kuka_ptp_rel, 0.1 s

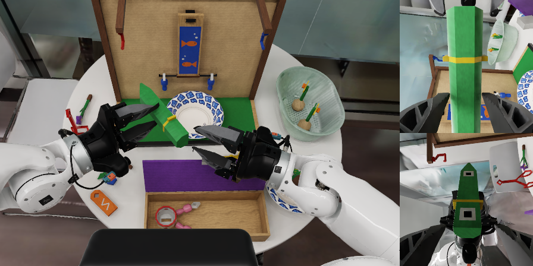R joints -102 -24 76 -126 146 26 6, 336 -52 290, 46 89 -3, -10 2 -99, 54. L joints -31 -29 69 -127 5 5 41, 400 34 288, 53 -85 -6, -11 0 -99, 35. Camera 3 -3 847, 53 -8 -84, -6 -100 6

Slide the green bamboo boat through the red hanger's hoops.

R: PTP_REL {A1 -0.04, A2 -0.06, A3 -0.04, A4 0.06, A5 0.00, A6 0.05, A7 0.08}
R: GRIP(54.3)
L: GRIP(0.0)
